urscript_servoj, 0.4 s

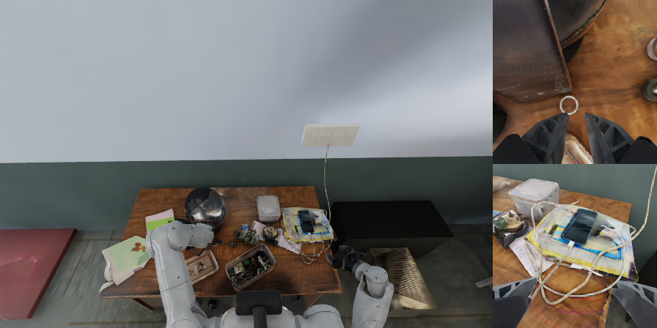R joints -111 -67 138 -113 -2 38 70, 354 -412 180, 74 30 -60, 38 -93 0, 79. L joints 155 71 -100 -93 -149 8 6, 468 219 58, 29 -7 -96, -23 -97 0, 16. Camera -71 31 1301, 68 -1 -74, -2 -100 0
servoj([-1.9433, -1.1617, 2.4057, -1.9771, -0.0378, 0.6564, 1.2264]) # right
rq_move(0) # right
servoj([2.6993, 1.2455, -1.7493, -1.6261, -2.6071, 0.1473, 0.1067]) # left
rq_move(204) # left

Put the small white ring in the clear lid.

servoj([2.7364, 1.2524, -1.7610, -1.5995, -2.6171, 0.1239, 0.1168]) # left
rq_move(207) # left
